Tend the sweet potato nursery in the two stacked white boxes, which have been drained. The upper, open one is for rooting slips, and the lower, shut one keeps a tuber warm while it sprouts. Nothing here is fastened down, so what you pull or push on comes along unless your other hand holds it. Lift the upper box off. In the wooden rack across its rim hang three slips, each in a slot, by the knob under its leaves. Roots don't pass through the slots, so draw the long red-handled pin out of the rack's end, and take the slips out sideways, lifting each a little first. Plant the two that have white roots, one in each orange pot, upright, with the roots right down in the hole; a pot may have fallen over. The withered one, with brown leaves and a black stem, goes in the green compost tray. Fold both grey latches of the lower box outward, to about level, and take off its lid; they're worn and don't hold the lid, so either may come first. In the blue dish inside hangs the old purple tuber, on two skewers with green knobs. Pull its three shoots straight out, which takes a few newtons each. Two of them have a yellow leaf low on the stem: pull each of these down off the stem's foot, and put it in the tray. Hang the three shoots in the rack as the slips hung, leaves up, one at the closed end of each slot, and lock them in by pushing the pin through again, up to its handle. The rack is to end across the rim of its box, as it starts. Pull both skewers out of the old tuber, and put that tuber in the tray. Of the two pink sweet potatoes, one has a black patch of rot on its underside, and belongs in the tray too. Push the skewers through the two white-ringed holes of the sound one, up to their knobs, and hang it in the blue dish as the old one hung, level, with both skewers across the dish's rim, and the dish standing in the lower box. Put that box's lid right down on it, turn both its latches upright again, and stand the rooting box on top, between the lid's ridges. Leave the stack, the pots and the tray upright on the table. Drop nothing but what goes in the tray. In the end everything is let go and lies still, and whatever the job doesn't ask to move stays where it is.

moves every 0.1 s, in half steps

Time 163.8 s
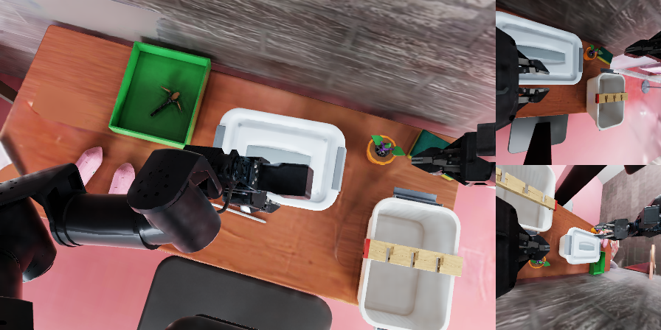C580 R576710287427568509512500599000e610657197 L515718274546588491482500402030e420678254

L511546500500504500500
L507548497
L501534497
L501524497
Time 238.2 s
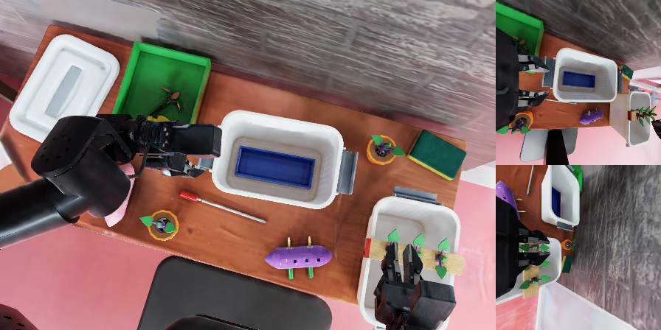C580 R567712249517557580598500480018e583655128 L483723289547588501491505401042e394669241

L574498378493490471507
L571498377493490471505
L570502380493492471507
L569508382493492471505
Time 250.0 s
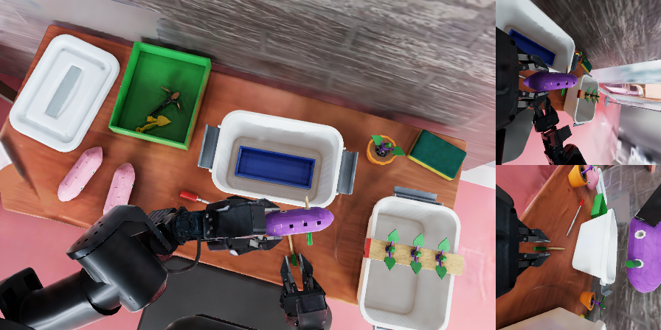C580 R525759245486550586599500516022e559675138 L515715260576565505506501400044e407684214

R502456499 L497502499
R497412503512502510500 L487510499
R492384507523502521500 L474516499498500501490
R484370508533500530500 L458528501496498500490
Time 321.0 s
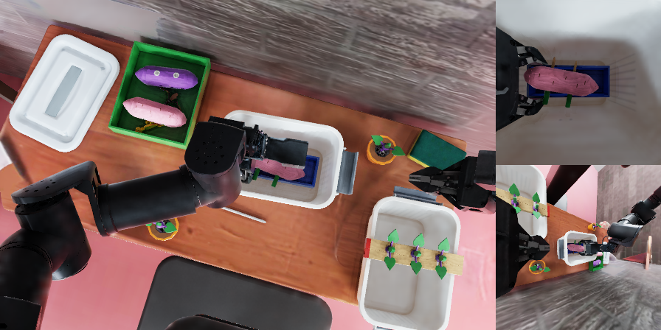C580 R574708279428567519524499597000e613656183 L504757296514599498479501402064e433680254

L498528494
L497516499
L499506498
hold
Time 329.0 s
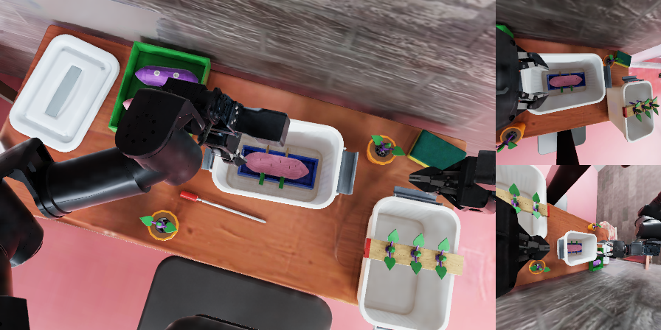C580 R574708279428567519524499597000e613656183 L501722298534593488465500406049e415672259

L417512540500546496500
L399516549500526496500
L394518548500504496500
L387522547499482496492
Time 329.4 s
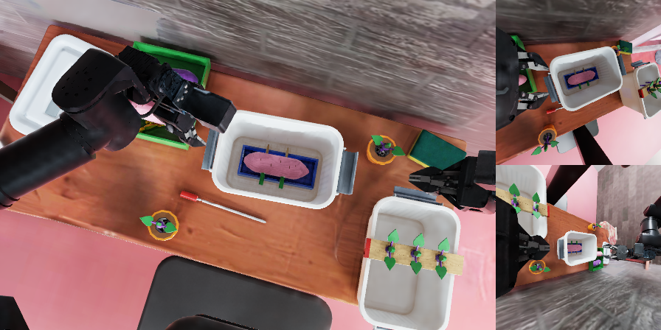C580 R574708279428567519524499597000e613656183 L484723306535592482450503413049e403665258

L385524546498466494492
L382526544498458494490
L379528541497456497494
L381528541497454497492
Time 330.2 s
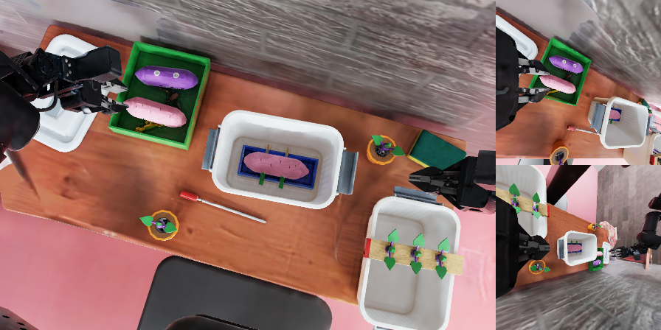C580 R574708279428567519524499597000e613656183 L439733325546588510516503401029e386660243

L434534516499444496500
L450536508499444496500
L455536506497442499500
L463534505499440496500
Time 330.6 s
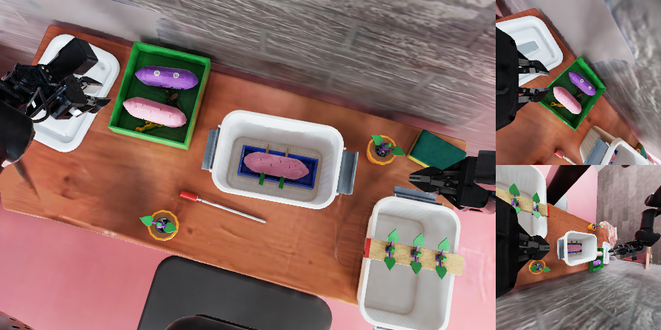C580 R574708279428567519524499597000e613656183 L428739328539588528555502417028e388666237

L468532506500440496500
L468534506499440496500
L470532505499440496500
L478524504500454496500
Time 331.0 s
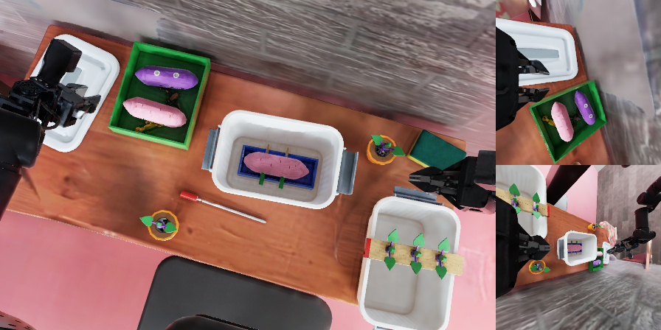C580 R574708279428567519524499597000e613656183 L421745330525587542584501446028e397675231

L487518505500468496500
L491510504499482498500
L500504500499494498500
hold
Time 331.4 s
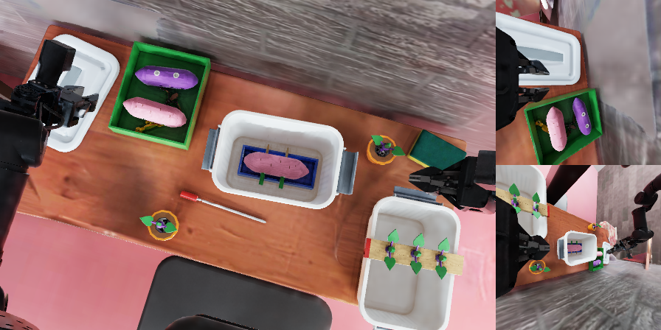C580 R574708279428567519524499597000e613656183 L419747330522587544590500455028e401679230

hold
hold
L502524499
L503546501
L503548497
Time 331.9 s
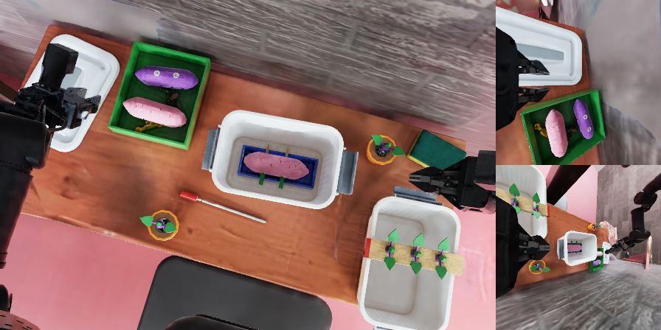C580 R574708279428567519524499597000e613656183 L420752330522587545590500456028e402679230

L503536497
L500526500
L502524499
L502514499500498500472
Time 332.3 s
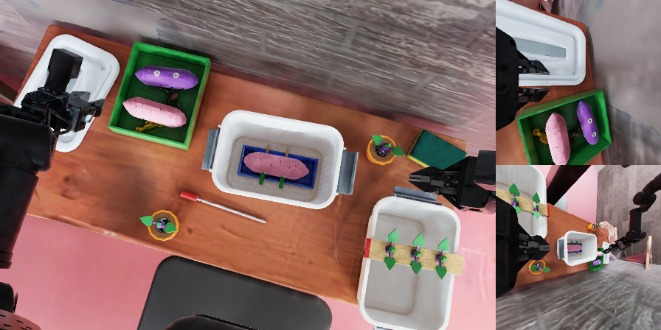C580 R574708279428567519524499597000e613656183 L420757330522587544590500456023e404680231

L502506499500498500472
L500500500500500500483
L500500500500500500491
L500500500500500500491
L500500500501500502491
L500470500
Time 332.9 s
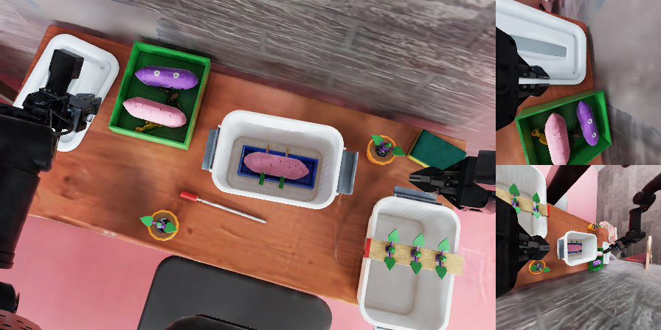C580 R574708279428567519524499597000e613656183 L420757330522587545590500456010e404681231

L500442500
L497454503
L496482501
L499502496
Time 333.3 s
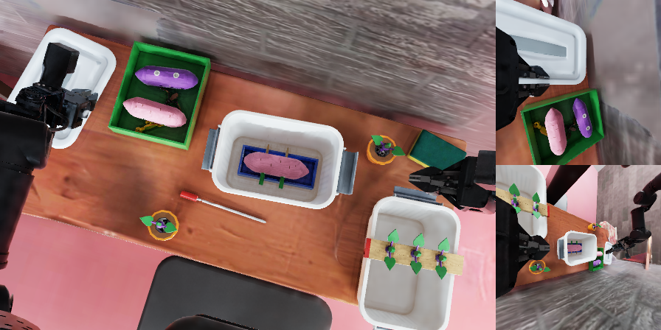C580 R574708279428567519524499597000e613656183 L420750330521587545590500456010e402679230

hold
hold
L508476493498508501491
L517450487497516499491
L529416481500524500491
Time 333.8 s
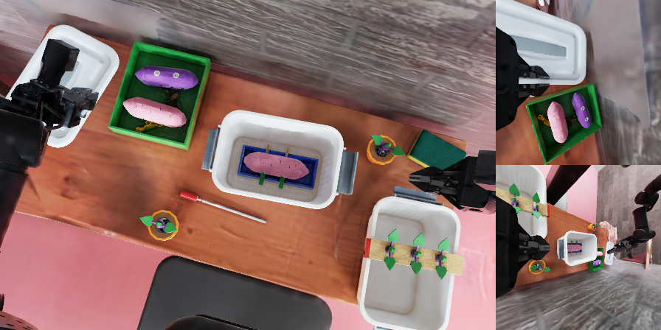C580 R574708279428567519524499597000e613656183 L422745329525587543588499452010e400678230

L536400471498530501491
L539390473500534500491
L535388474501532502491
L536390471501532502491
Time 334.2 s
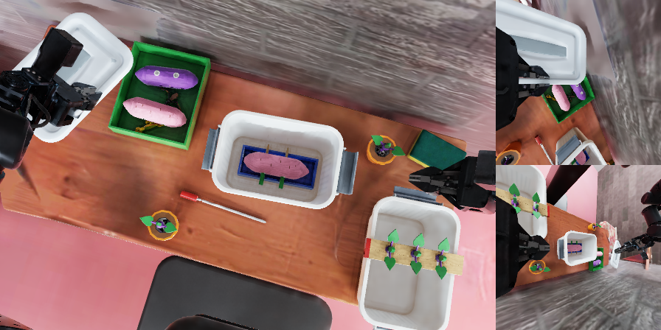C580 R574708279428567519524499597000e613656183 L431721322535587534573497432010e389668232

L539390473501534502491
L546406468501534502491
L554420467501532502491
L569452457500534500491
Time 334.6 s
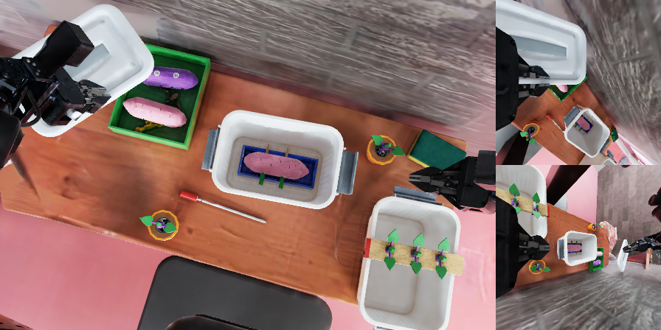C580 R574708279428567519524499597000e613656183 L441704315542588524555497417010e382659237

L580474453500536500491
L594502443497538499491
L600514443497538499491
L605524437496538500491
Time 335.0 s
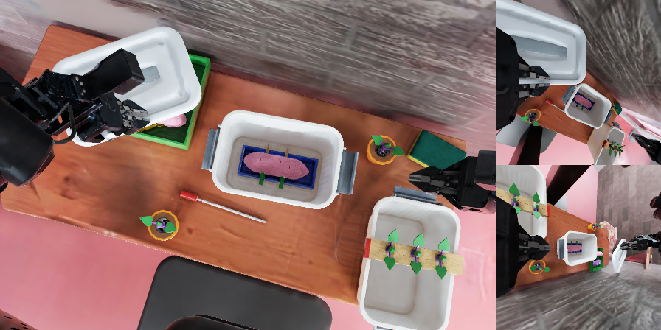C580 R574708279428567519524499597000e613656183 L457704305547588512535495406010e383658242

L605522439497538499491
L608522440497538499491
L607522438497538499491e542508555
L609520438497538499491e550510554
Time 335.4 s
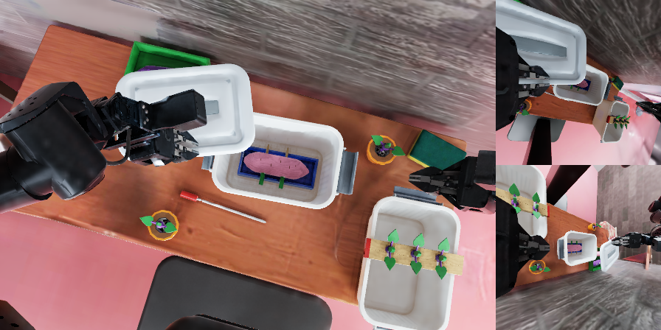C580 R574708279428567519524499597000e613656183 L478709293548588498509492401010e390660251

L604520442497538499491
L607520443499532498491
L608522447499528498491
L613522447497520499491
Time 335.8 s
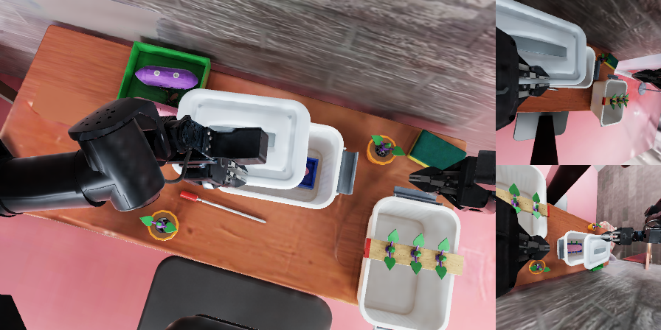C580 R574708279428567519524499597000e613656183 L502714280547587485486491402010e405665260

L612522451497514499491
L578528464497508499491
L544536479
L515536494
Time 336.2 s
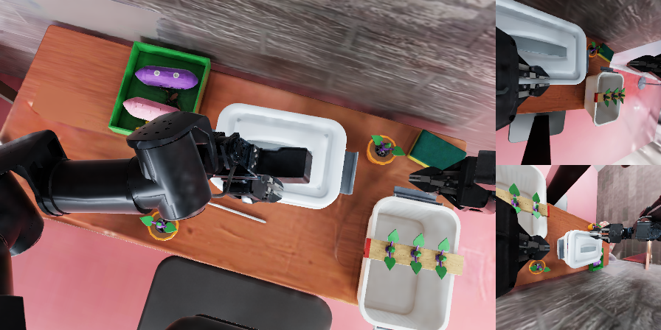C580 R574708279428567519524499597000e613656183 L516720275547586482481490402010e418670263

L506532493
L498520490
L497510480
L498510484504502499491
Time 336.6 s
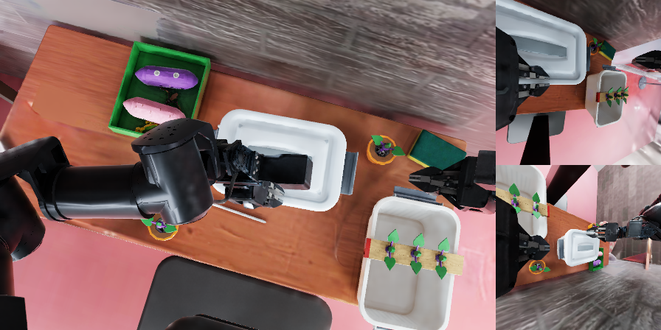C580 R574708279428567519524499597000e613656183 L516723273547586482481490402010e418672261

L498514490506502500491
L497518493508500499491
L498518494508500499491
L498518494508500499491
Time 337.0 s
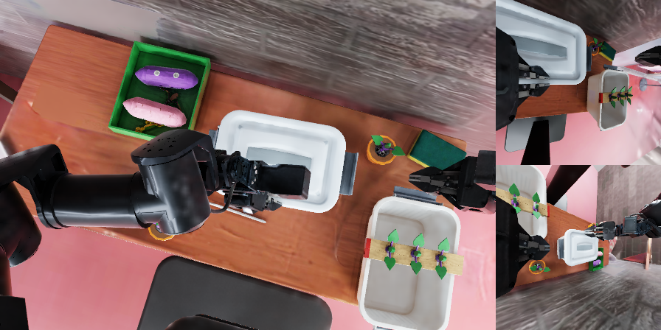C580 R574708279428567519524499597000e613656183 L516726273548587488481497402010e416673259

L499518498510502498491
L499512496
L498506494
L499502496
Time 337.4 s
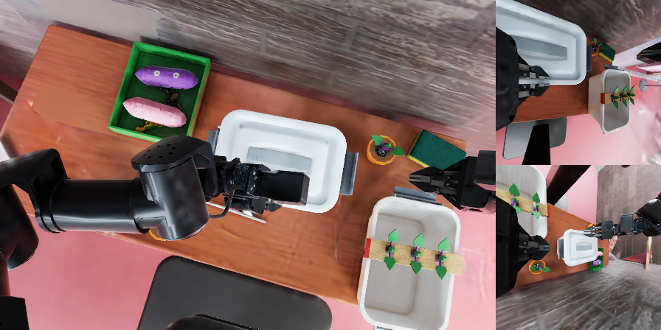C580 R574708279428567519524499597000e613656183 L516727272549587490480500402010e415673258

L499502496
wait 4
L497502499498500501515
L497502499498500501515
L500502500500500500512
hold
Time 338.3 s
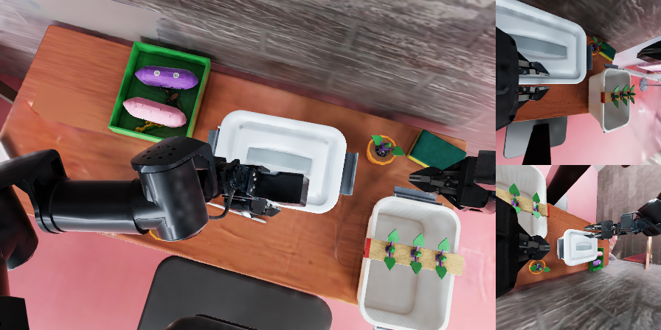C580 R574708279428567519524499597000e613656183 L516728272548587490480500402023e415673258

hold
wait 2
R500502500 L499478503
R498504501 L498458501
R495512504499500496500 L495416510500498494500
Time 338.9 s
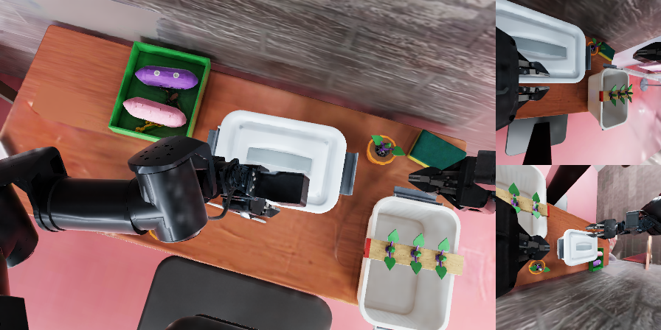C580 R573708279428567519524499597000e612657184 L515722271548587489480499402023e415672259

R493520505498500494500 L487390516500496487500
R489524506498500494500 L478374527502492482500
R488528509497500493500 L472372528500492478500
R485534510497500493500 L464402529502490476500
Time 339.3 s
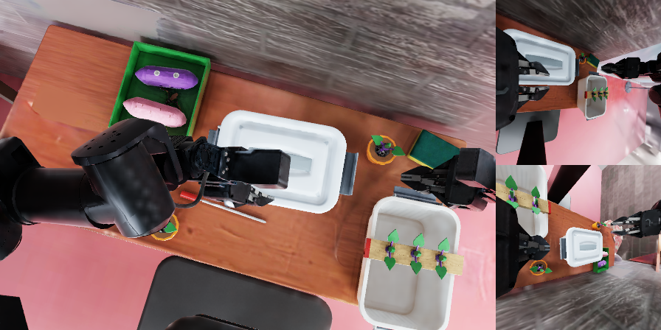C580 R572714280432571518524499597000e611659186 L510699275559580491484500401023e408669258

R483538511497500493500 L454432532502490476500
R481544511497498493500 L443488530498490477493
R480548514497498493500 L436528539497488475493
R478550515497500493500 L424576537495486476488
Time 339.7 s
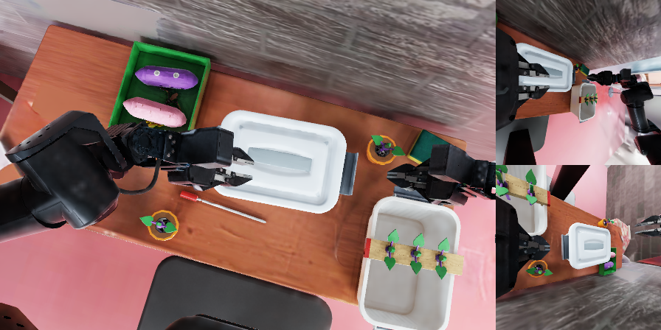C580 R568723282436575516523499597000e608663190 L501697283574567496490504401016e393668243

R478550515496500491500 L417600540495486474492
R479548512496500491500 L413614537492486478492
R480546514497500493500 L413614537492486478495
R481544511498498494500 L425614534494488479491
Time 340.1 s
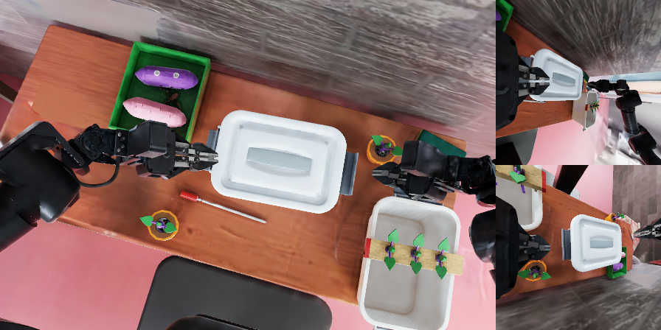C580 R564733285441580514523500597000e604666194 L486717290586552500498503400002e387668227

R481540511498498494500 L432618534495488481495
R485534510498500494500 L445620529496490482500
R486530509 L454622526496492484500
R493518505 L470594522498494490500
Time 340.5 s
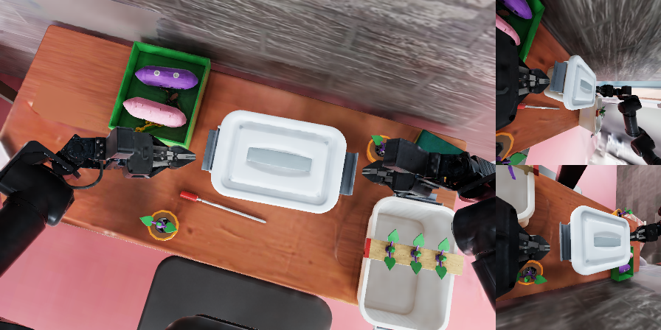C580 R561739286443581513523500597000e600669197 L475740295591541503504500400000e395676225

R497506503 L480566520498494494500
L493526515
L499508509
L502496506
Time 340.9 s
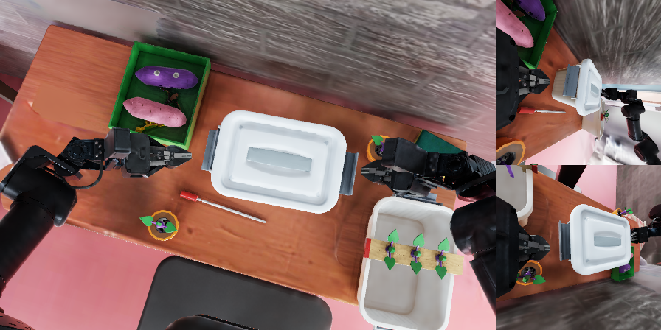C580 R561739287443581513523500597000e600669198 L473747297592540505506499400000e400679227

L503496503
L503496503
L503496503
L503496503
L503496503
L503496503
L503496503
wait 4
R496500500499500498500 L512500498
R491502499 L523500493
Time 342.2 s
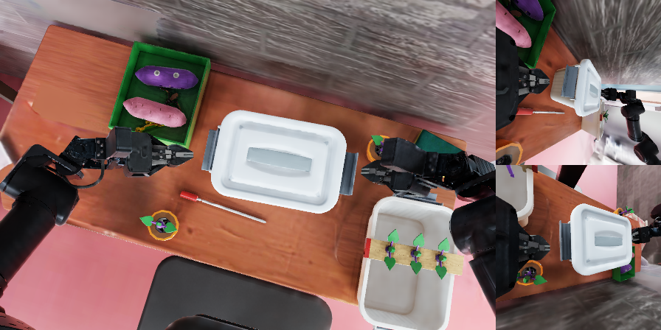C580 R561740287444582513523501597000e600669198 L474746297592539505506500400000e401679227

R487502499 L531502491
R487502499 L530502489
R487502499 L530502489
R485502499 L528500489
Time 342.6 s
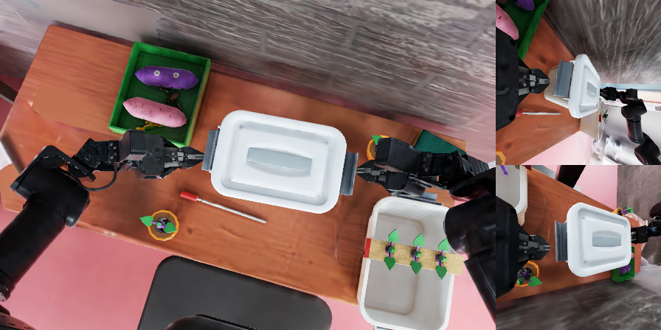C580 R559740287444582513523500597000e599670198 L480746296592539505506500400000e402680226

R485498499 L515490490
R485494499 L504480494
R485492501 L495476498
R485494501 L492472501
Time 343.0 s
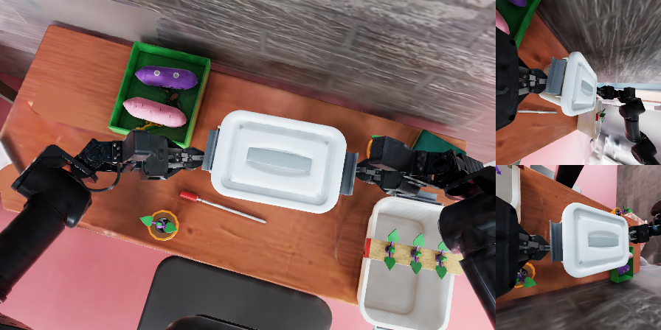C580 R557739287444582513523500597000e599670199 L482743295592539505505499400000e401680225

R485490501 L494472500
R487488500 L496472500
R488480502 L499472498
R490472502 L504472499
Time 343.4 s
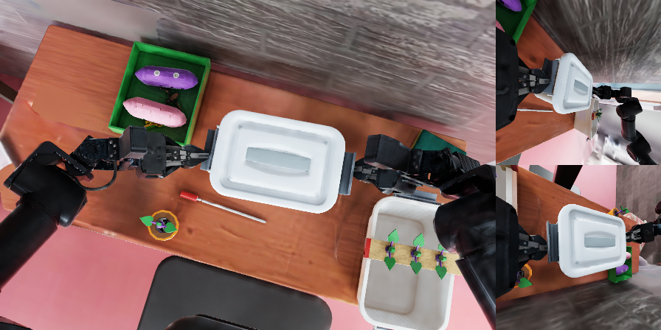C580 R554737287444582513523501597000e599670199 L482736295592539505506499400000e397677224

R484470504 L510476498
R482474504 L516478496
R488484502 L509488496
R494492500 L501496497e504504492
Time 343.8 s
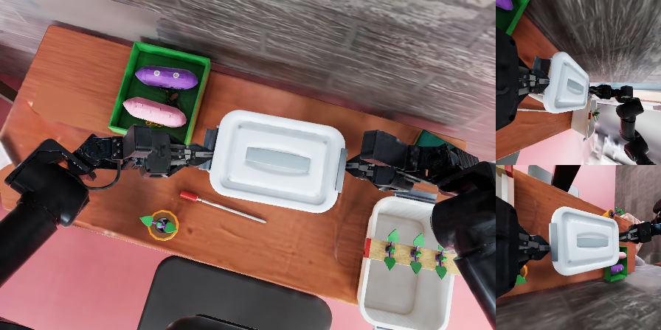C580 R552733288444582513523500597000e599670199 L485733294592539505505500400000e396677224

L496502500e504504494
hold
hold
hold
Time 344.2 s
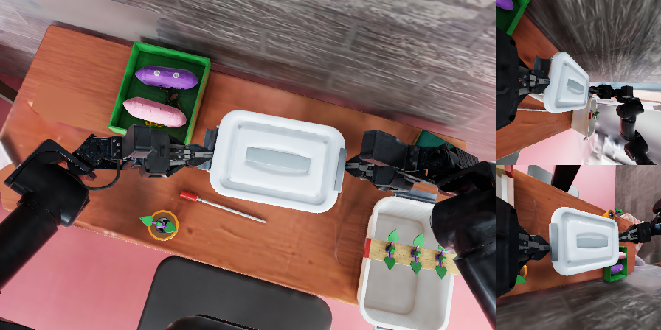C580 R552733288444582513523500597000e599670199 L485733295592539505506500400000e396677223

hold
hold
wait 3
R509486496 L481508505502494493500
R521470494 L463516510501490487500
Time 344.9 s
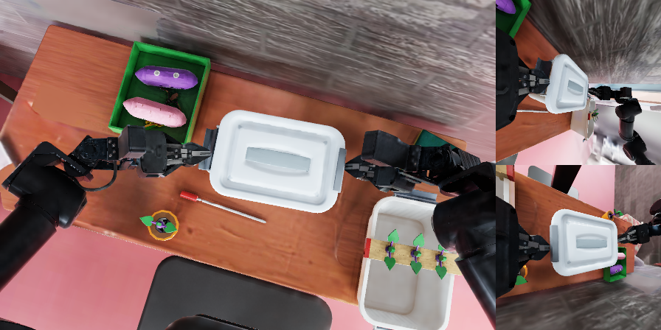C580 R552731287444582512523501597000e600669199 L482733295593536507508500400000e397678222

R528464496 L464536507501488485500
R526466496 L479544506501488485500
R515480499 L493550505501488485500
R507492502 L501552504501490485500
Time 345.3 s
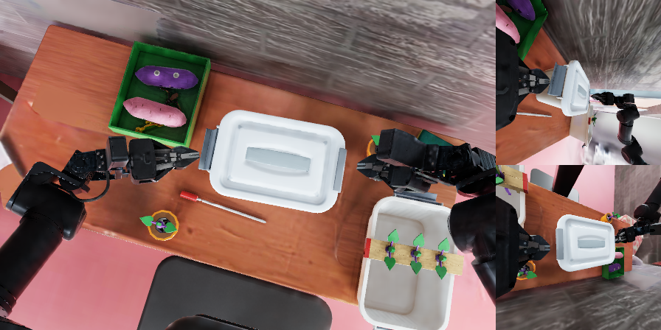C580 R556726287444582513523501597000e603667197 L478742296596525515516500401000e404682221

L515542499500492489500
L522526500502494493500
L530508500
L533504496
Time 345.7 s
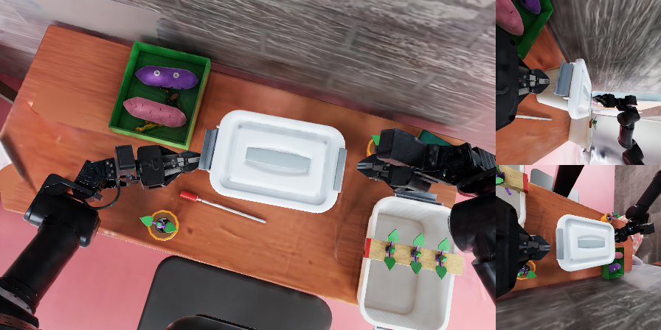C580 R556725287444582513523501597000e603667197 L481747295596521519519500402000e411685222

L537498495
L537498495
L524496495
L512498498
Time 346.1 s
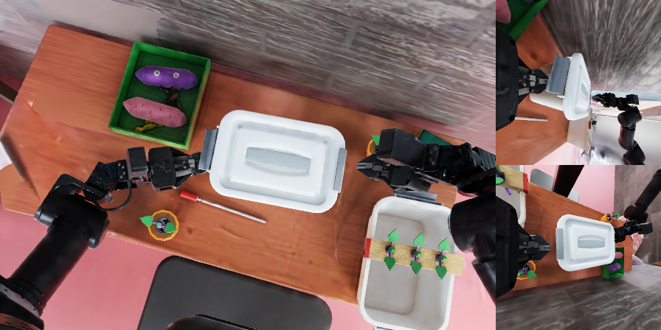C580 R556725287444582513523501597000e603667197 L486747295596521519519500402000e413686222

L504498500
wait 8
L498492501
L496486501
L490486502
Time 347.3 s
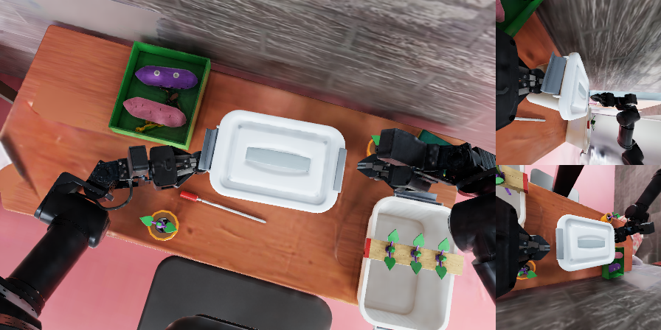C580 R556725287444582513523501597000e603667197 L487745295596521518518500402000e412686221

L485488501
L484490502
L482490503
L484488502
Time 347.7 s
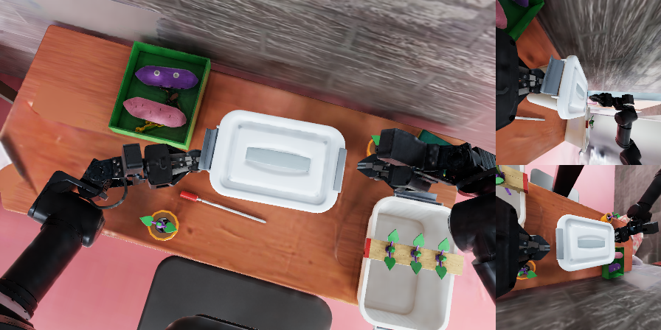C580 R556725287444582513523501597000e603667197 L485743295596521518519500402000e409685220

L485486501
L488482502
L488482502
L490488502
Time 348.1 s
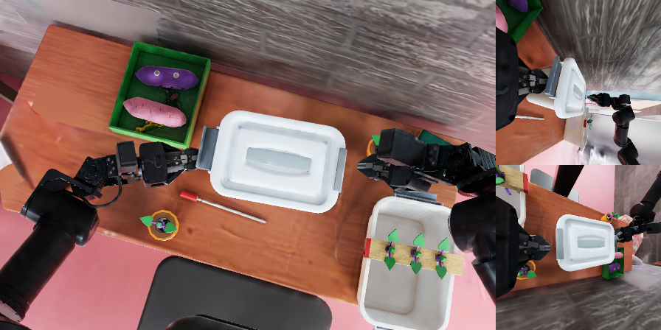C580 R556725287444582513523501597000e603667197 L483740295596521518519500402000e407684219

L494496500
L496502500
L496502501
L496502501
L496502501
L496500501
L496500501
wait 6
